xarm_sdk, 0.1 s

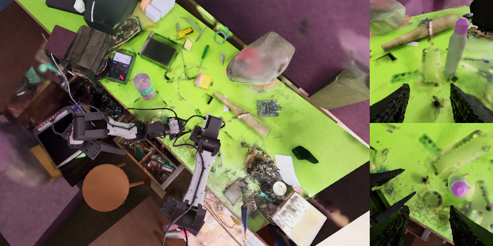R 355 -158 438, 18 27 -95, 26 -94 -22, 52. L 358 -85 369, 69 -64 -34, -68 -73 0, 52. Camera 198 -189 1506, 15 11 -98, 58 -82 0
right.set_servo_cartesian([355.3, -158.5, 438.2, -166.8, -13.9, 12.0])
right.set_gripper_position(474)
left.set_servo_cartesian([357.7, -85.5, 368.6, -179.3, -69.8, -43.6])
left.set_gripper_position(469)

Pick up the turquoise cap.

right.set_servo_cartesian([359.2, -138.7, 468.2, -162.0, -29.8, 19.2])
right.set_gripper_position(467)
left.set_servo_cartesian([342.0, -54.2, 346.5, -180.5, -58.4, -43.5])
left.set_gripper_position(470)
